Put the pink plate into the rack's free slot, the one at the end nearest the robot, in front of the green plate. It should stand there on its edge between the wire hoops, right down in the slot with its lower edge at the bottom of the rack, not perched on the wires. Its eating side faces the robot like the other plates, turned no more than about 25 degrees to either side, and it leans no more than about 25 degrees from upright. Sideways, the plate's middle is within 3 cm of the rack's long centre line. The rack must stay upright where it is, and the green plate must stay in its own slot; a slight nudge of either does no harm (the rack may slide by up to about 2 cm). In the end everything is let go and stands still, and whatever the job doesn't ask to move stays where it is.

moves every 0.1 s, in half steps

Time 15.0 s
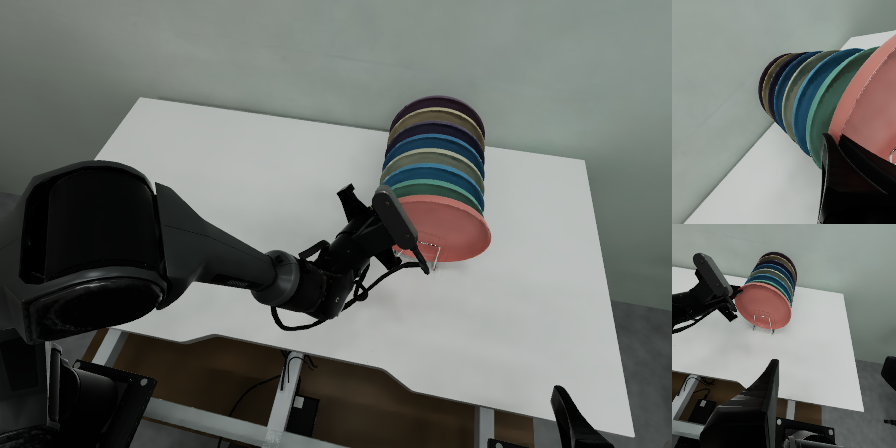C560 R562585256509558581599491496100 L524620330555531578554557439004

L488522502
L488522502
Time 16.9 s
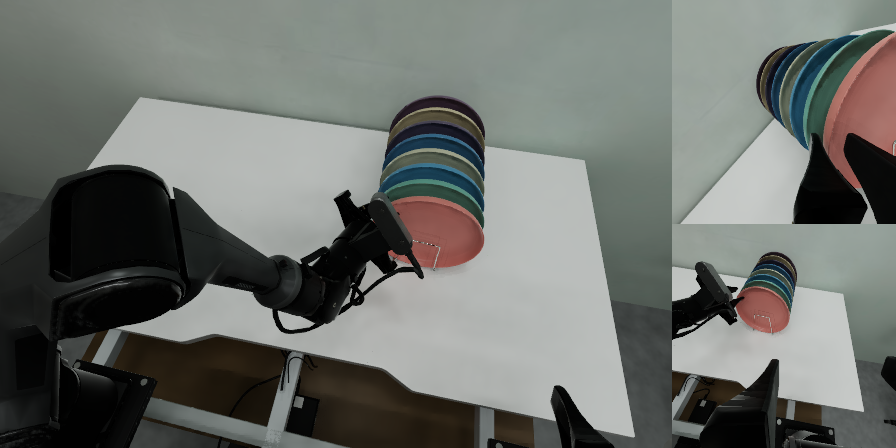C560 R562585256509558581599491496100 L523623330554531578554558440026

hold
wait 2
L492498487
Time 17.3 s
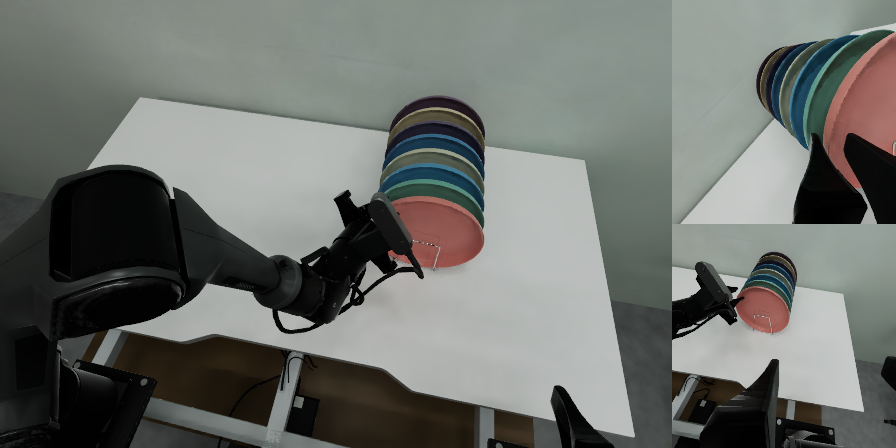C560 R562585256509558581599491496100 L523624330554531578554558440026

L485494476
L475482466
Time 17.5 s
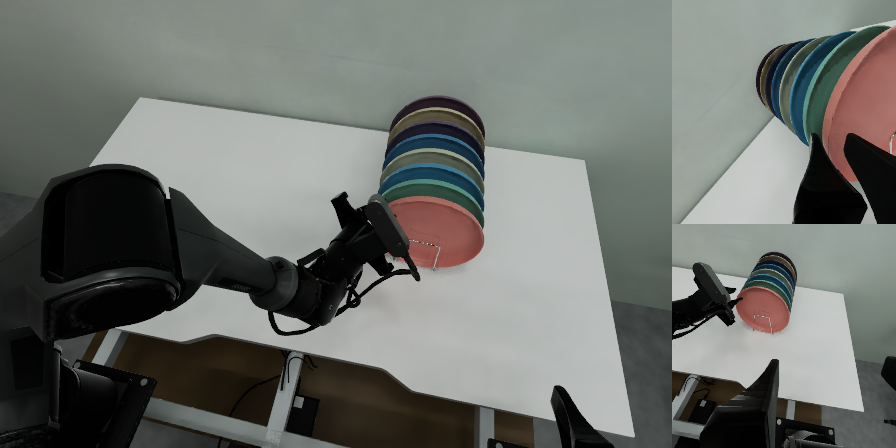C560 R562585256509558581599491496100 L521623329554532578553559439026

L474468458
L477442462
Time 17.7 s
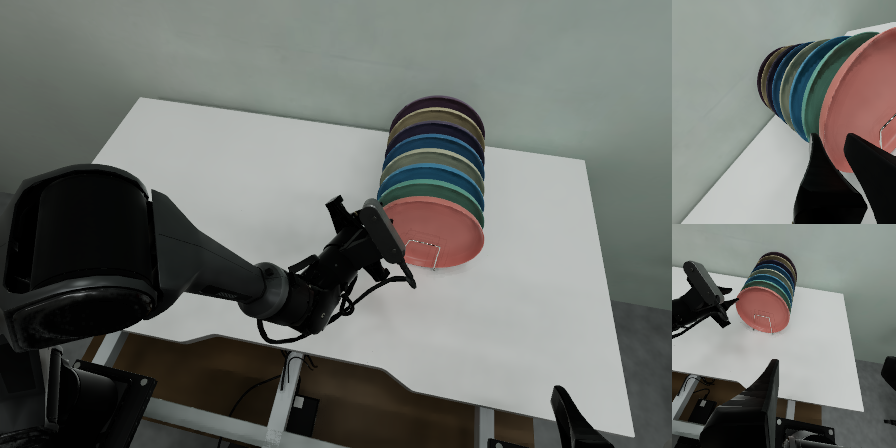C560 R562585256509558581599491496100 L520622326554532578553559439026

L480422467
L488440480
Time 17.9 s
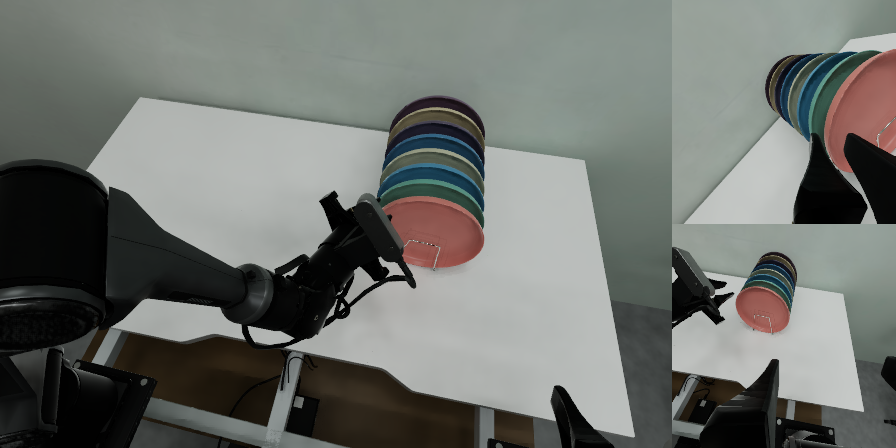C560 R562585256509558581599491496100 L518613324554530579555558440026

L493474487
L496502491
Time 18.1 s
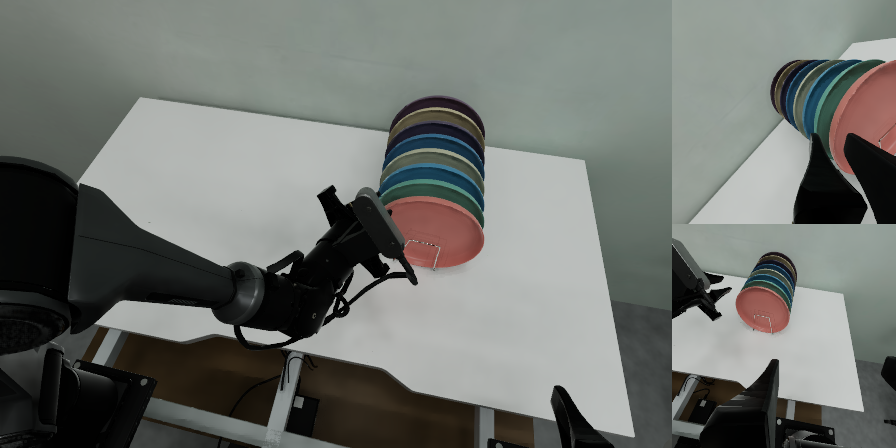C560 R562585256509558581599491496100 L517611324554529579556558441026

L498508490
L498506490
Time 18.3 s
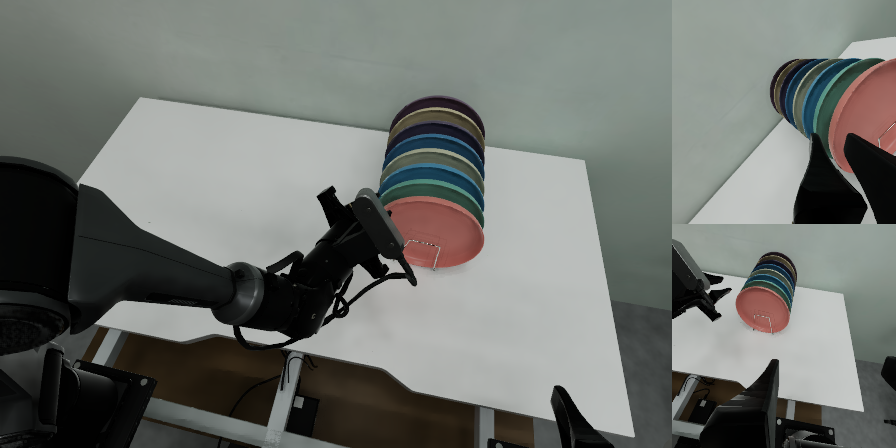C560 R562585256509558581599491496100 L517611323554530579555558440026

L500506492
L499504494
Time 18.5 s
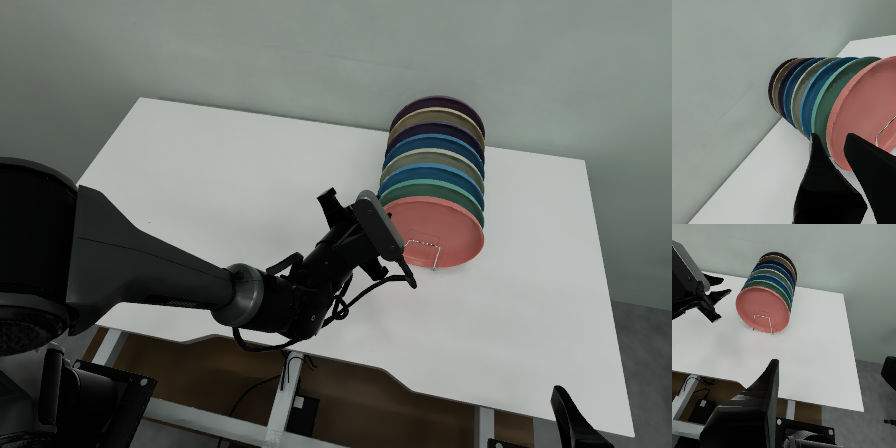C560 R562585256509558581599491496100 L517612323554531578554558440026

hold
hold
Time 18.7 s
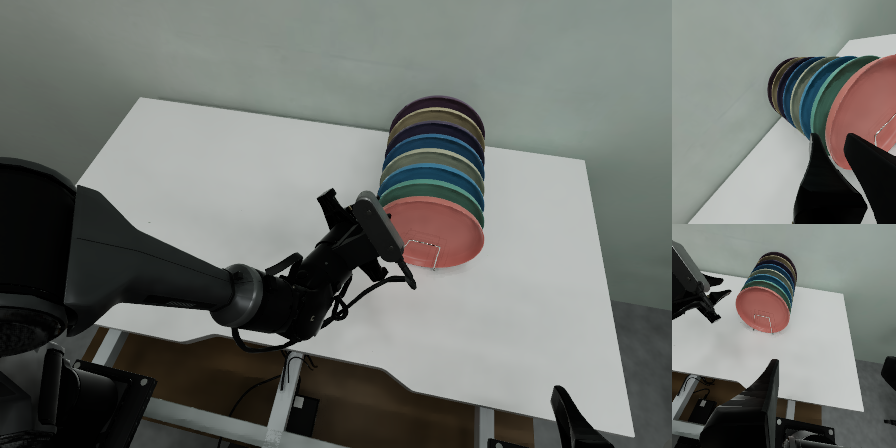C560 R562585256509558581599491496100 L517612322554531578554558440026

hold
hold
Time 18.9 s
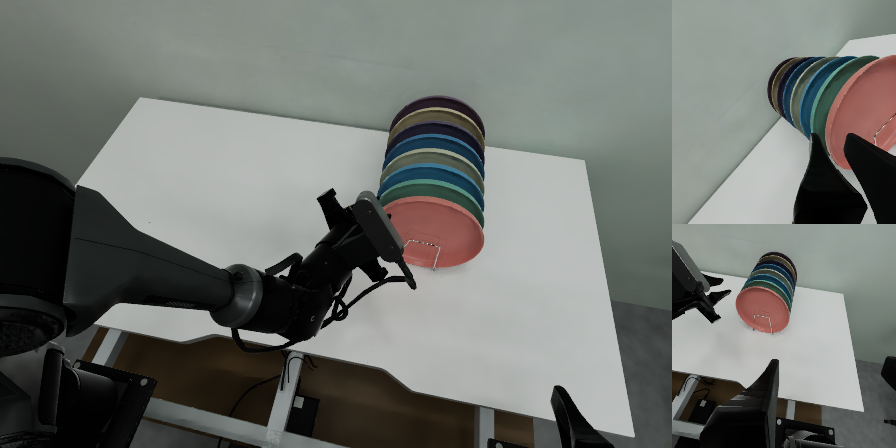C560 R562585256509558581599491496100 L517612322554531578554558440026

hold
hold
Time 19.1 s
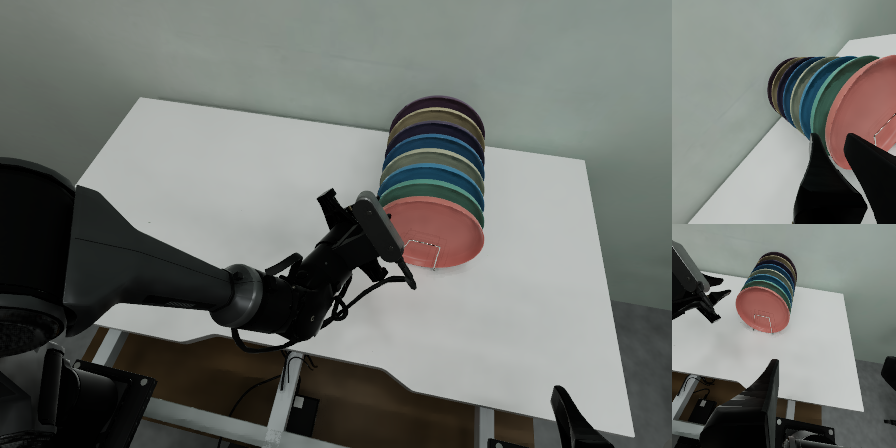C560 R562585256509558581599491496100 L517612322554531578554558440026

hold
hold
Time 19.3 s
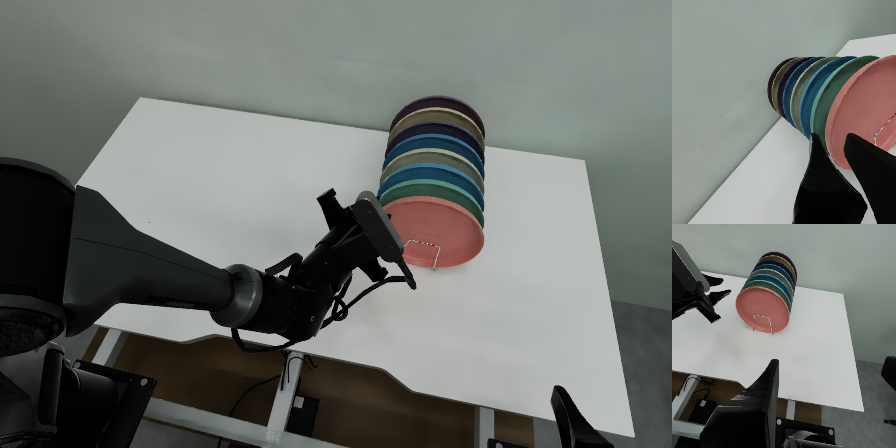C560 R562585256509558581599491496100 L517612322554531578554558440026

hold
hold
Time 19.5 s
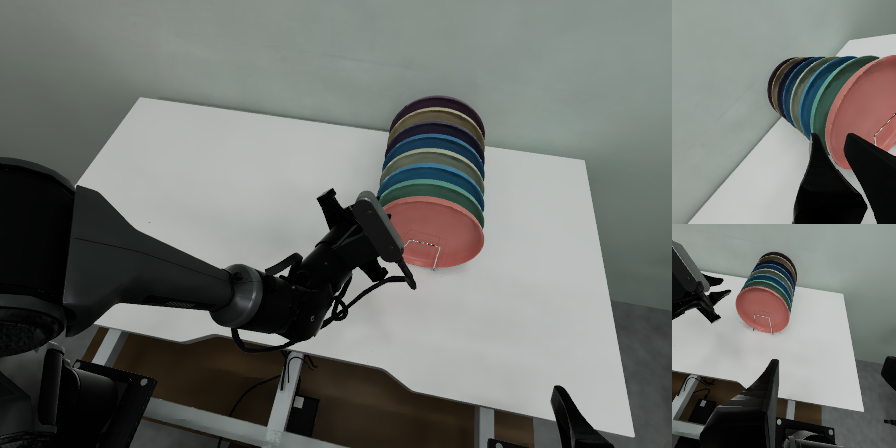C560 R562585256509558581599491496100 L517612322554531578554558440026

hold
hold
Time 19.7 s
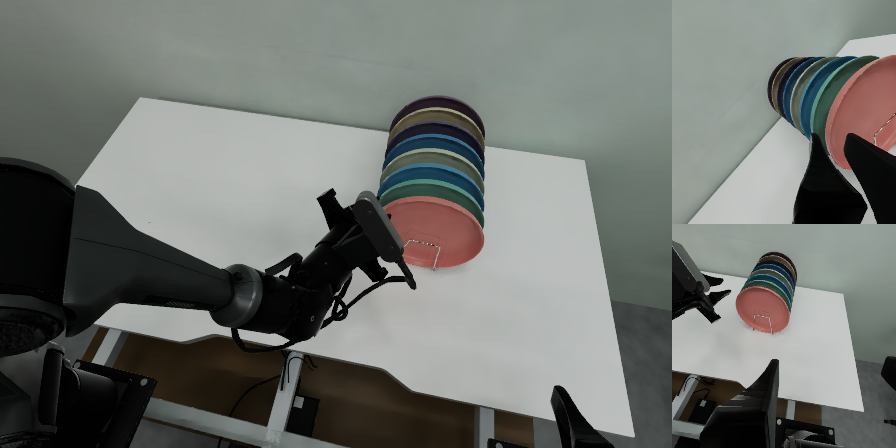C560 R562585256509558581599491496100 L517612322554531578554558440026

hold
hold
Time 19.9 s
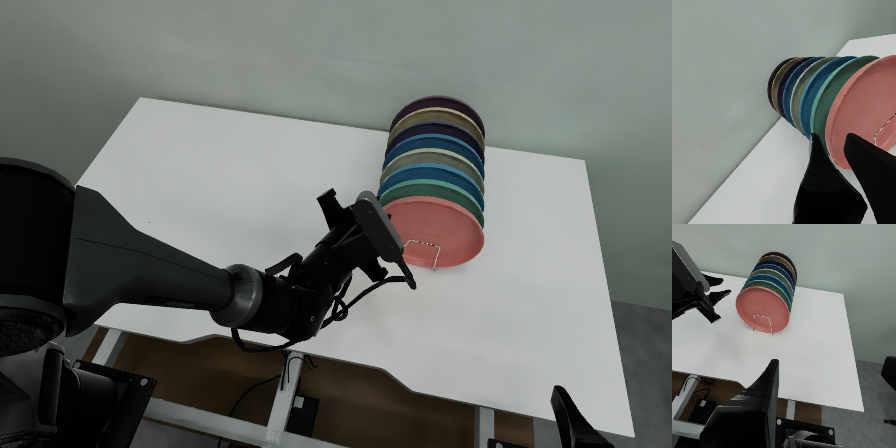C560 R562585256509558581599491496100 L517612322554531578554558440026

done
